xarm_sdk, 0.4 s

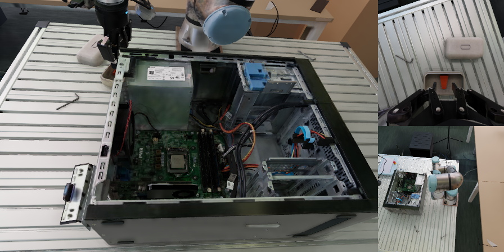R 188 -248 57, 0 0 -100, -95 32 0, 49. Camera 735 -123 484, -59 11 -80, 5 99 10
arm.set_servo_cartesian([187.8, -247.9, 57.0, -179.9, 0.1, -108.9])
arm.set_gripper_position(471)

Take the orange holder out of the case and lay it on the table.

arm.set_servo_cartesian([188.2, -246.1, 21.2, -179.9, 0.1, -108.5])
arm.set_gripper_position(468)
